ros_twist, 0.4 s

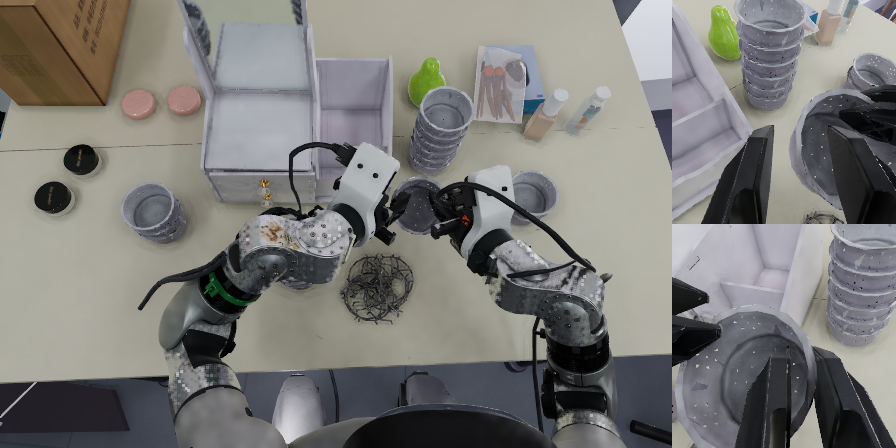R 335 -62 141, 79 43 -44, 39 -90 -17, 11. L 333 -4 162, 67 -58 -46, -60 -79 11, 30. Camera 70 62 694, 37 2 -93, 5 -100 0

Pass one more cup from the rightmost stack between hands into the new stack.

right_twist: {linear: {x: 0.000, y: -0.001, z: 0.000}, angular: {x: 0.00, y: 0.00, z: 0.00}}
right_gripper: {position: 0.000}
left_twist: {linear: {x: 0.010, y: -0.012, z: -0.032}, angular: {x: 0.00, y: 0.00, z: 0.00}}
left_gripper: {position: 0.030}
